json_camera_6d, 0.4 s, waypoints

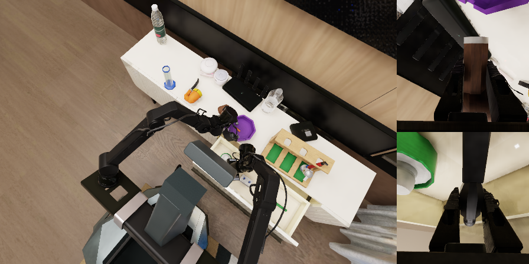R 154 204 1036, -37 32 87, 9 95 -31, 20. L 153 -89 967, 43 -41 81, -82 21 54, 24. Camera 1140, 0 -33 -94
{"right": {"position": [0.154, 0.204, 1.036], "rotation": [0.925, 0.037, 0.379, 0.088, 0.948, -0.307], "gripper": 0.020}, "left": {"position": [0.153, -0.089, 0.967], "rotation": [0.389, 0.889, 0.241, -0.816, 0.211, 0.539], "gripper": 0.024}}

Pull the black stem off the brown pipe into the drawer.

{"right": {"position": [0.153, 0.215, 1.062], "rotation": [0.926, 0.046, 0.375, 0.082, 0.944, -0.318], "gripper": 0.000}, "left": {"position": [0.154, -0.089, 0.967], "rotation": [0.390, 0.889, 0.242, -0.815, 0.211, 0.540], "gripper": 0.000}}
